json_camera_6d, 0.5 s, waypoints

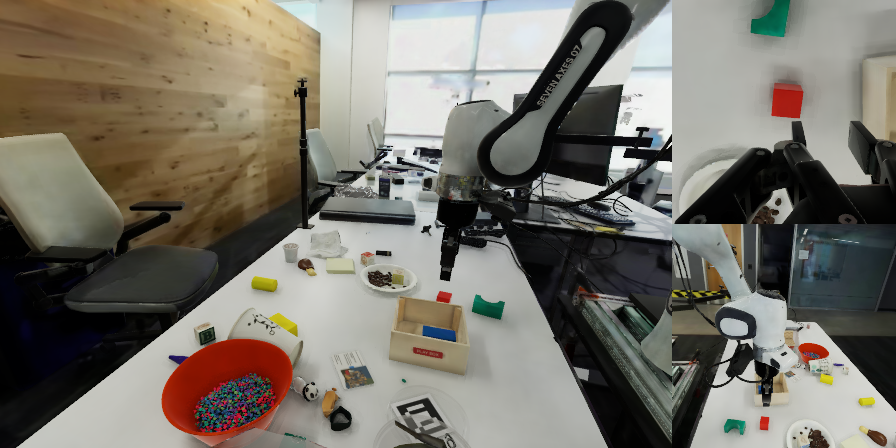R 241 103 709, -2 94 33, -38 30 -87, 39. Camera 430, 1 -94 -33
{"arm": {"position": [0.241, 0.103, 0.709], "rotation": [0.923, 0.149, -0.356, -0.385, 0.298, -0.874], "gripper": 0.039}}

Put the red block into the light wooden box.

{"arm": {"position": [0.249, 0.110, 0.733], "rotation": [0.893, 0.162, -0.419, -0.449, 0.289, -0.846], "gripper": 0.057}}
